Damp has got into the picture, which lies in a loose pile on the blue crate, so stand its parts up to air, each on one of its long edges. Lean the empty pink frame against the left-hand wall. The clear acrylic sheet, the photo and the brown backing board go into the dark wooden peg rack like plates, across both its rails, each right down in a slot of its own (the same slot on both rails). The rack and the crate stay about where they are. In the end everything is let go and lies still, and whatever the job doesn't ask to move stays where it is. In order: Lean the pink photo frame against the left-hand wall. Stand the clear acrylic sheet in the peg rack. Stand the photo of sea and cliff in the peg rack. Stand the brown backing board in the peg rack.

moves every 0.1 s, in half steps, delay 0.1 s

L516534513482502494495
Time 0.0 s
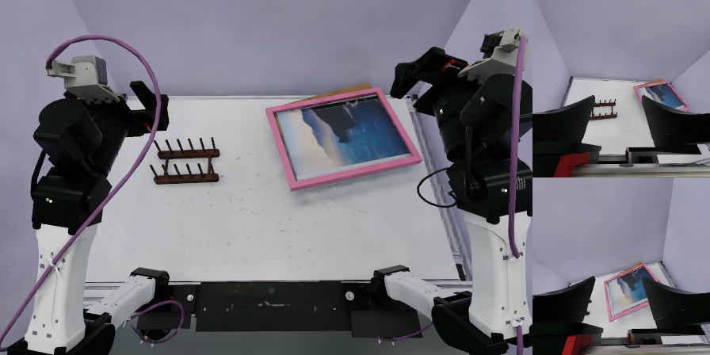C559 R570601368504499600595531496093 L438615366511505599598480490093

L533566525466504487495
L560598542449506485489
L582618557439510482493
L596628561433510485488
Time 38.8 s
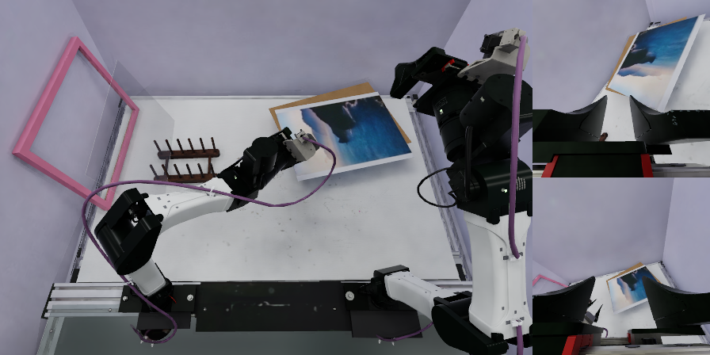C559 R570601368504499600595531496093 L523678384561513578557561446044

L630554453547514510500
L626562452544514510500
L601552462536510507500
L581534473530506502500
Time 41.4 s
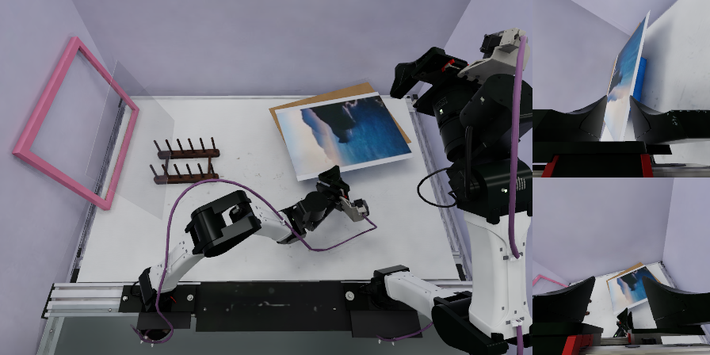C559 R570601368504499600595531496093 L556708377569501572526593474044

L541546506546498540500
L541542518543498537500
L537538527536498535500
L528526528528500528500
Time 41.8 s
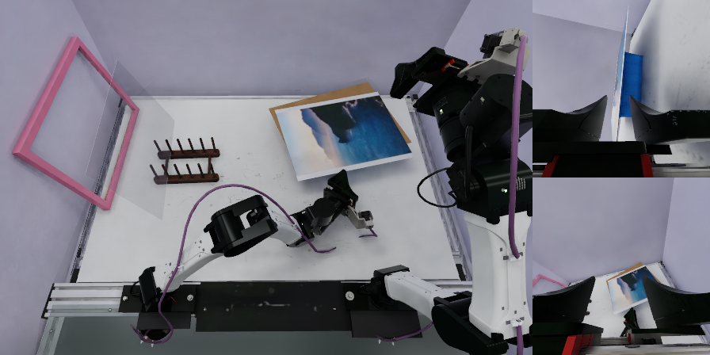C559 R570601368504499600595531496093 L563716380569500572508599493044

L517508533519500520500
L509498534511500514500
L505498537505500509500
L505506535502502509500
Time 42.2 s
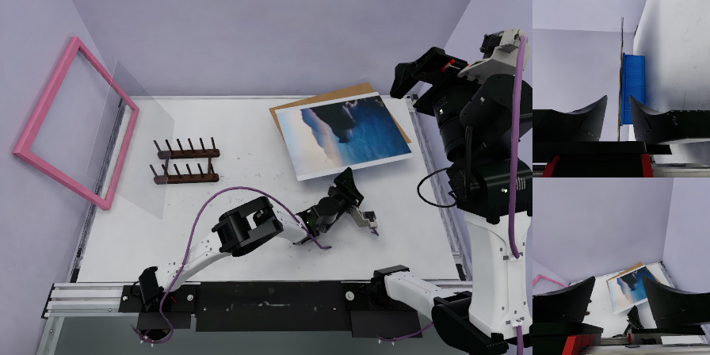C559 R570601368504499600595531496093 L565714384567496574503600502044

L506518526499504508500
L510524518498506510500
L510524515496506511500
L510520515496506511500
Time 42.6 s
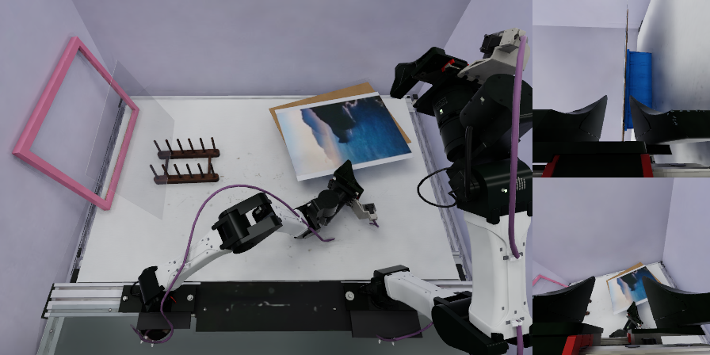C559 R570601368504499600595531496093 L565714388567496574503600503044

L508518516496506508500
L507518512496506508500
L505522506496506508500
L504526502496504508500
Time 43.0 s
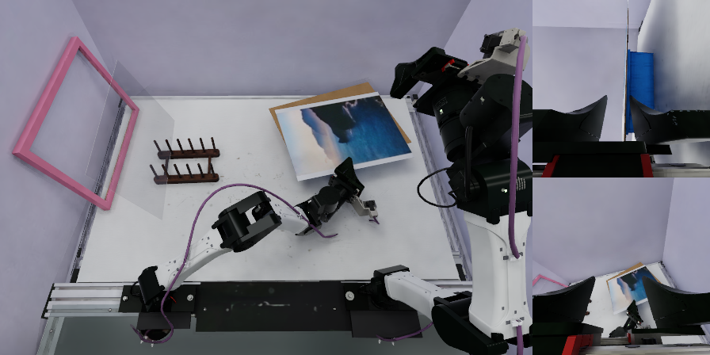C559 R570601368504499600595531496093 L566713390567496574503600503044

L504524499496504508500
L504522499498504507500
L504520499498504507500
L504516499497504505500
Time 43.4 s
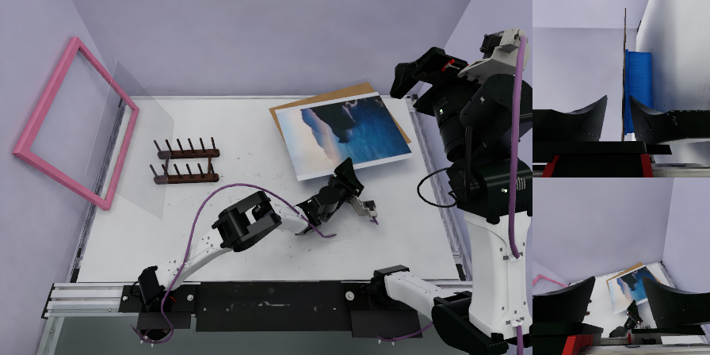C559 R570601368504499600595531496093 L566715390568497573501600503044

L503512500498504504500
L501506502
hold
hold
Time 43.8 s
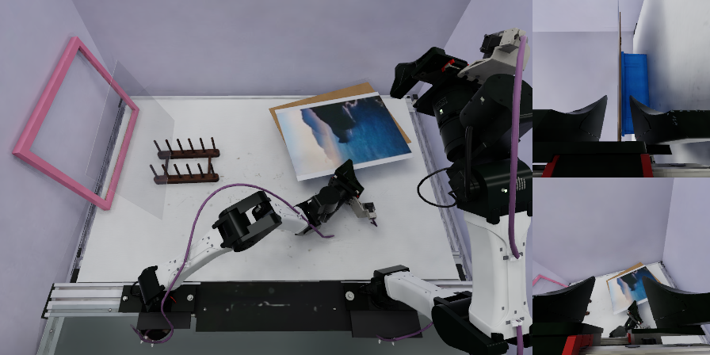C559 R570601368504499600595531496093 L566716390569499572499600502044

hold
hold
hold
L499500498500500500460
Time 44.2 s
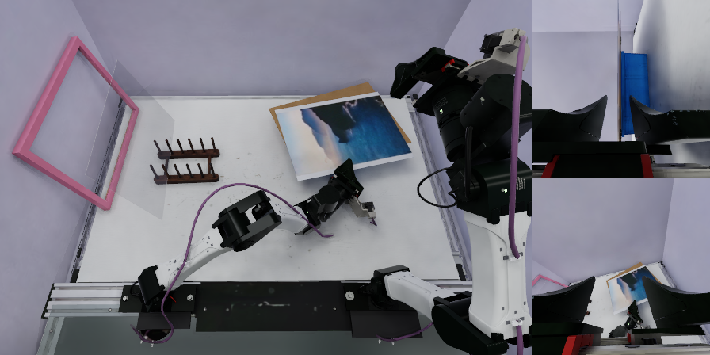C559 R570601368504499600595531496093 L566716390569499572499600502044

L499500498500500500460
L499500498500500500470
hold
hold
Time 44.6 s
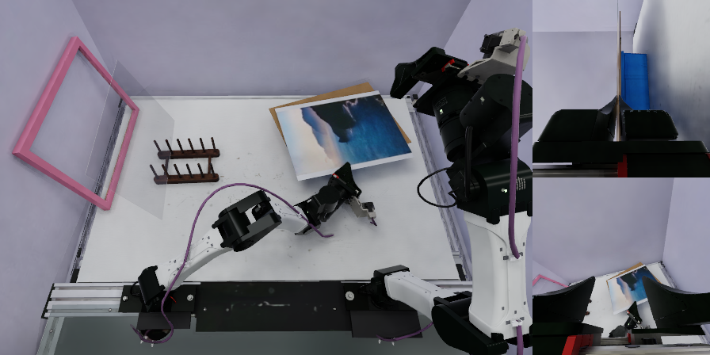C559 R570601368504499600595531496093 L566716390569499572499600502002

hold
L493492498493498504500
L485484497485498510500
L460452504468494505500
L438420512454490504500
L413382527442482496500
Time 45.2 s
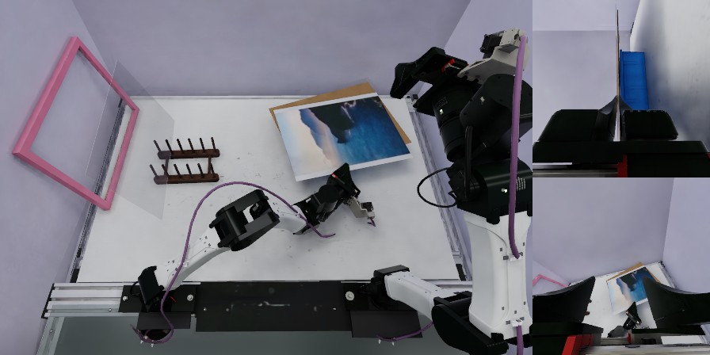C559 R570601368504499600595531496093 L563713390569507572496600494002

L392362539437474487499
L375364540438470481500
L369368532441468478500
L367374521445470477500
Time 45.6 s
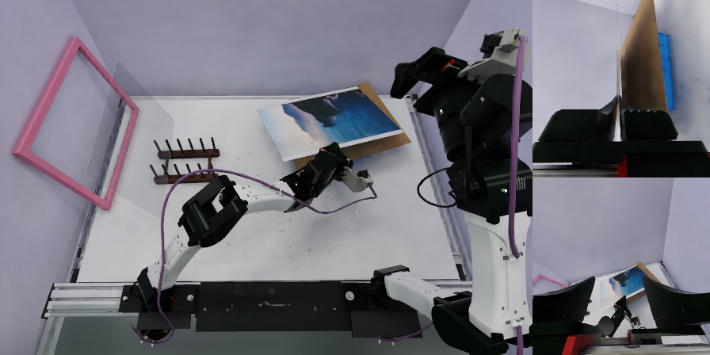C559 R570601368504499600595531496093 L548690397561519577508595470002

L370374511450470474500
L370366505456470471500
L368352502462470466500
L361348494467472465500
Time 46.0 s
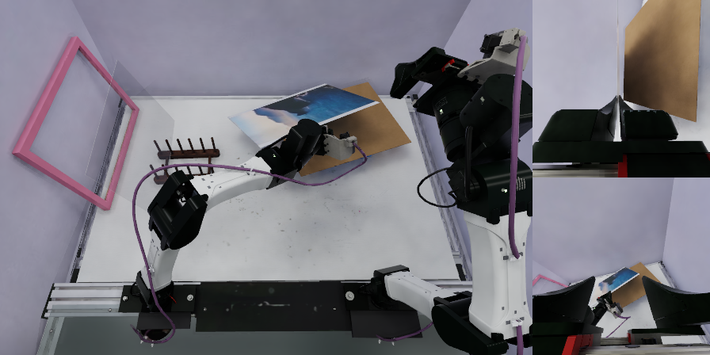C559 R570601368504499600595531496093 L529674401551530580524585453002

L357350490470472463500
L353358481471472462500
L352368476471472462500
L350380468471470462500
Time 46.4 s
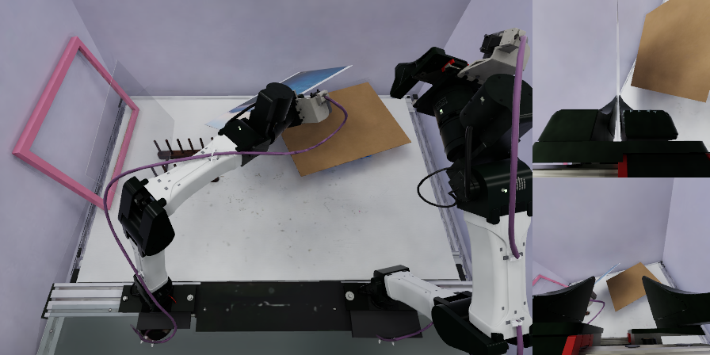C559 R570601368504499600595531496093 L508653403544532584545573449002

L348386462471470459500
L344398454472470456500
L342406448471468454500
L338416444471466452500
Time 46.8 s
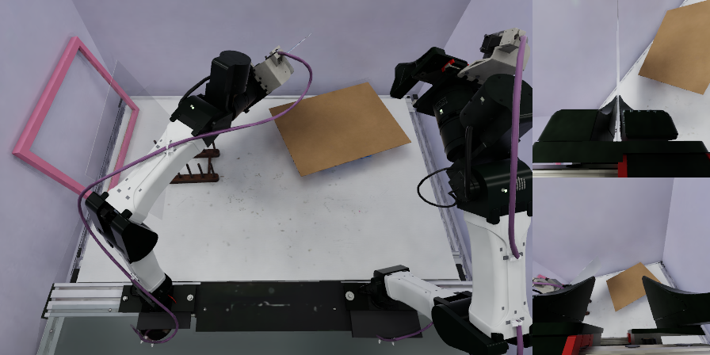C559 R570601368504499600595531496093 L484638402535534587566557451002

L340424440472464450500
L343444440473464447500
L348458441471462446500
L362476445473462445500
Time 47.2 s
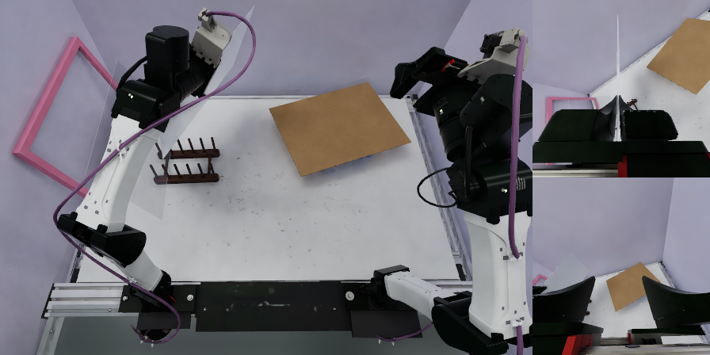C559 R570601368504499600595531496093 L457628398524537590586534463002

L374488450473462445500
L387506456473464445500
L394510462474464443500
L402518469477466446500
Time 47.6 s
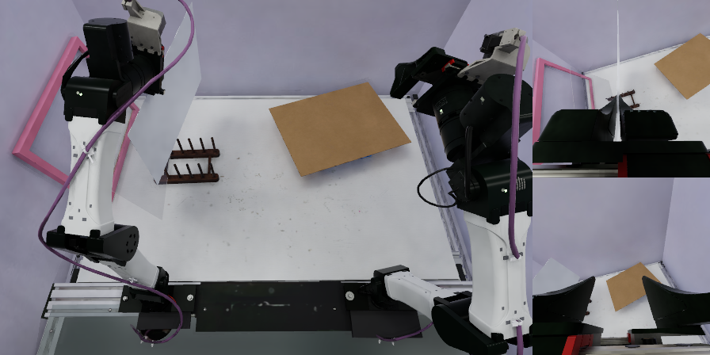C559 R570601368504499600595531496093 L434628395512544589598508483002

L410524475478468451500
L431526484483474460500
L444526491486478467500
L477516493491488479500
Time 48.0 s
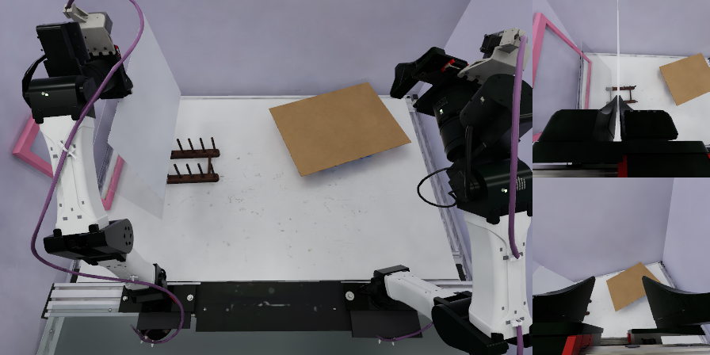C559 R570601368504499600595531496093 L417632393504550586599488502002

L496508493494496487500
L508504494498500491500
L509502495498502494500
L509500495
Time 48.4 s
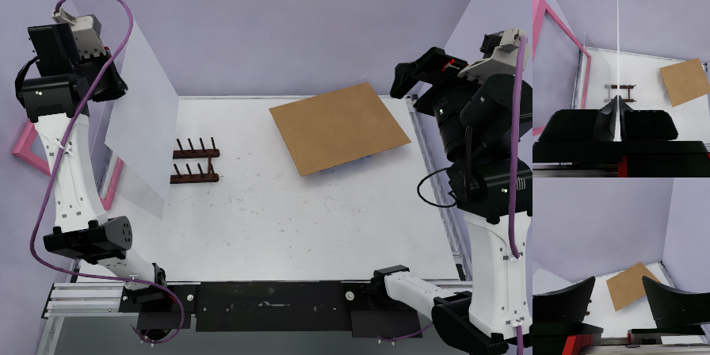C559 R570601368504499600595531496093 L416633393505552585599484504002

L506498495
L506498495
L505496496
L503496497
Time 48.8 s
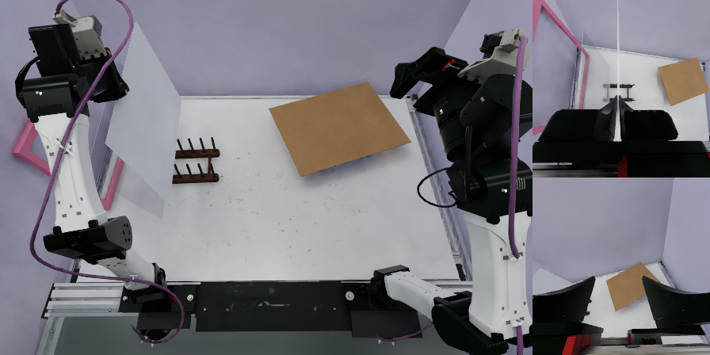C559 R570601368504499600595531496093 L417634393506553585598482504002

L502496499
L502494499
L500496500
L500496500
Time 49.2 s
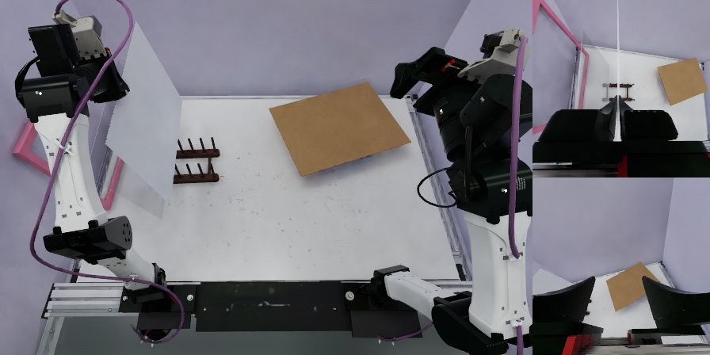C559 R570601368504499600595531496093 L417633392506552585598482504002

hold
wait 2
L499522506499500498500
L498544510
L502572512
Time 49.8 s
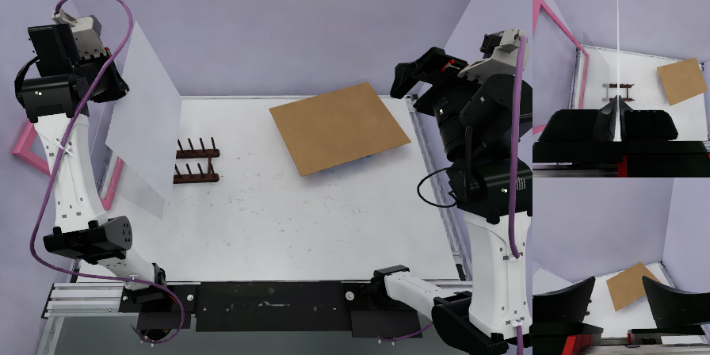C559 R570601368504499600595531496093 L417637393506554584598482504002

L503576510502500499500
L504538507511500501500
L503518510517498502500
L504512512520500502500
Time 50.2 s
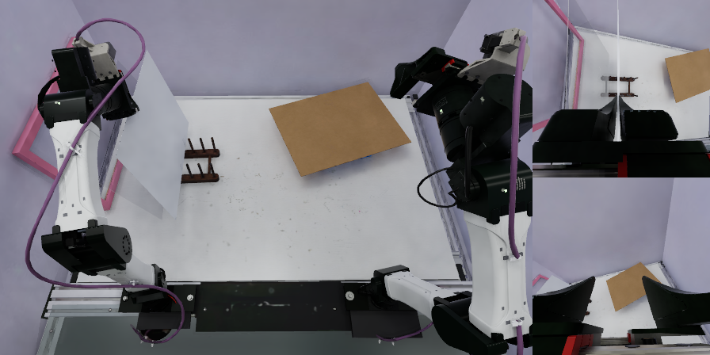C559 R570601368504499600595531496093 L417651393507559580598480506002

L505522509515500503500
L505518509513500503500
L505512509513500503500
L504508507513498503500
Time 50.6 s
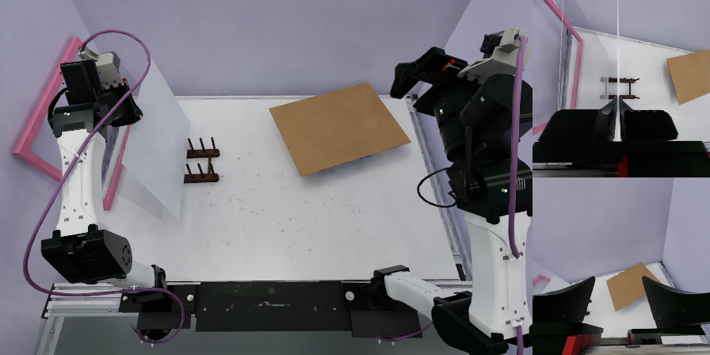C559 R570601368504499600595531496093 L417657394507558581598480505002

L505506503513498503500
L504502502511498504500
L503502503511498504500
L500502503508498504500
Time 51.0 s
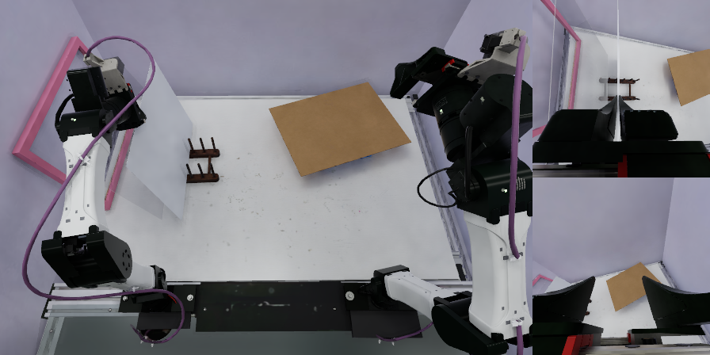C559 R570601368504499600595531496093 L418660394508556582598480504002

L498506501508498504500
L498504501508498504500
L499502498508498504500
L499500498505498503500
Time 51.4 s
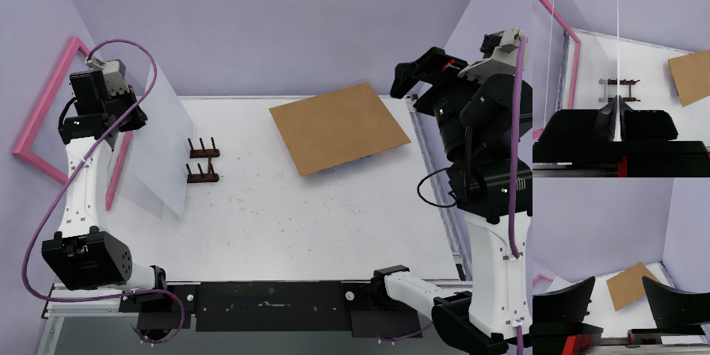C559 R570601368504499600595531496093 L418662395508555583598480504002

hold
hold
hold
hold
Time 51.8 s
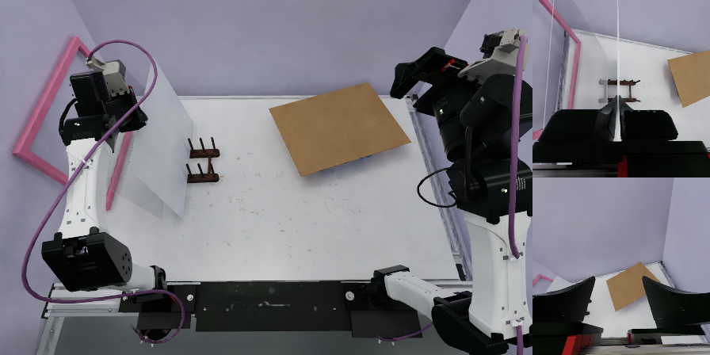C559 R570601368504499600595531496093 L418662395508554584598480504002

L500498497
L499498496
hold
L497498500
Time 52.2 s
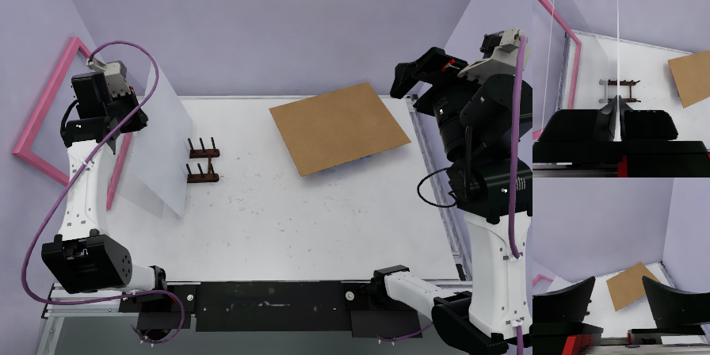C559 R570601368504499600595531496093 L419662394507554584598481504002

hold
hold
hold
hold
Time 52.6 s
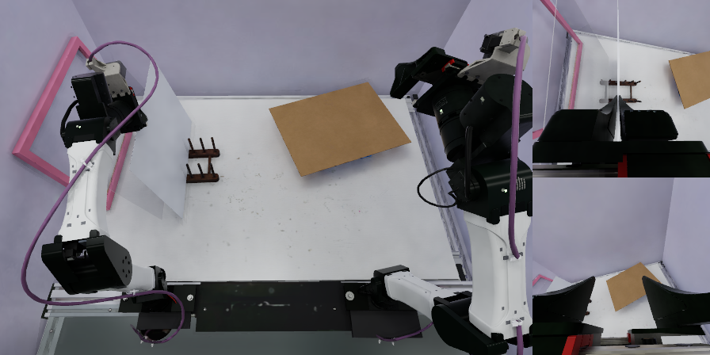C559 R570601368504499600595531496093 L418662394506554584598481505002

L500498500500500500540
L500498500500500500540
L500498500500500500536
L500498500500500500506
hold
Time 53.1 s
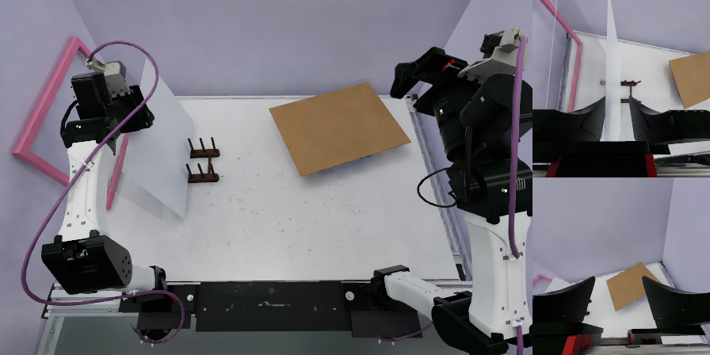C559 R570601368504499600595531496093 L418662394506553584598481505044

hold
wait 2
L494476492496500501500
L485454484490498503500
L498408507504502512500
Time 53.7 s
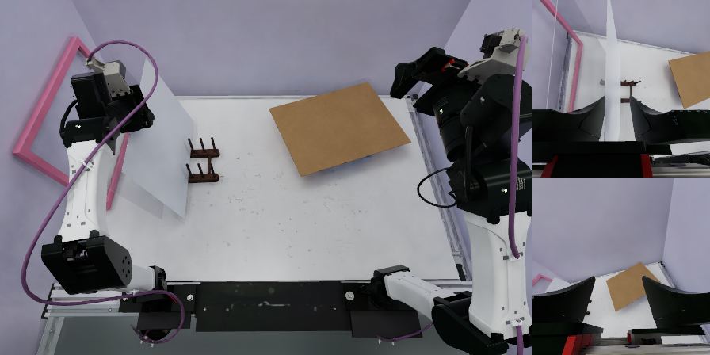C559 R570601368504499600595531496093 L418657394506553585598481505044

L514388530516506520500
L569448537514518527500
L620508536509528534500
L655558531506534536500
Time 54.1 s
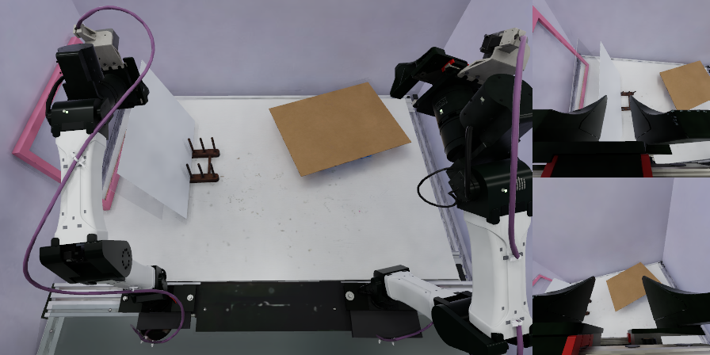C559 R570601368504499600595531496093 L427641398508542590599491495044

L656568530513532538500
L644552527523528538500
L638530527533524537500
L640518526541524534500
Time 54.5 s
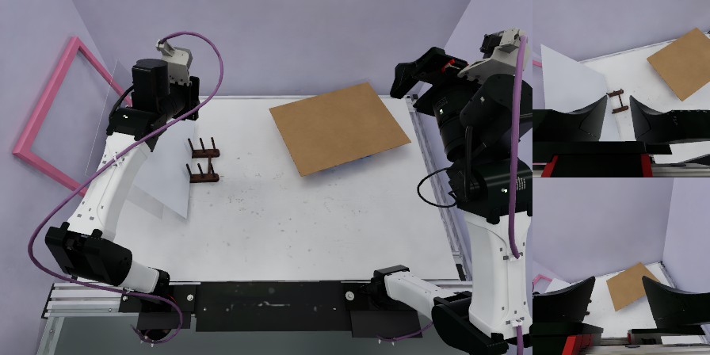C559 R570601368504499600595531496093 L456655400522543587596508472044

L644520525542524533500
L646534520541522531500
L647546519539520532500
L649558512539518532500
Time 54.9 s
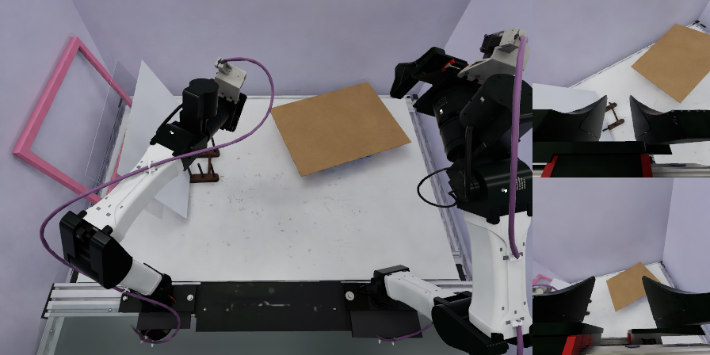C559 R570601368504499600595531496093 L482659399533530589587527459044

L649558505539518532500
L647554496541518528500
L646550492543518527500
L644550483546516525500
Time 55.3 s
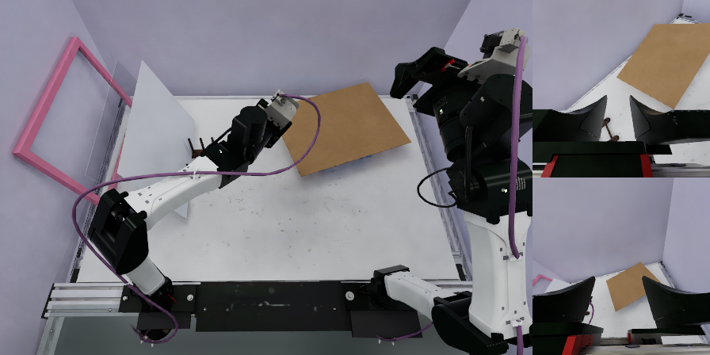C559 R570601368504499600595531496093 L508669396542521588575546453044

L644554478546516525500
L642562469547516523500
L640564463547516523500
L635570460545516520500
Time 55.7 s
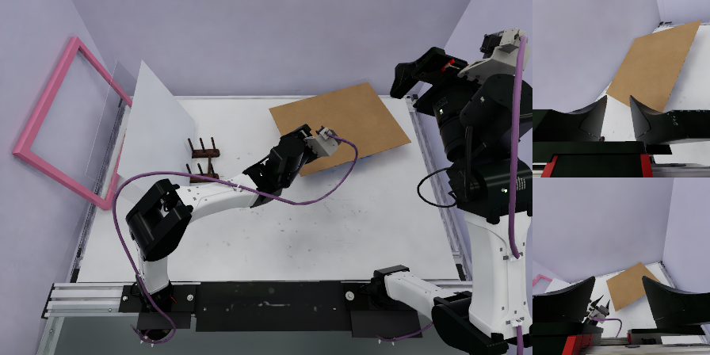C559 R570601368504499600595531496093 L533680390552510585562564454044

L631570458544516519500
L607556467536512512500
L582544474529508507500
L542518491520502502500
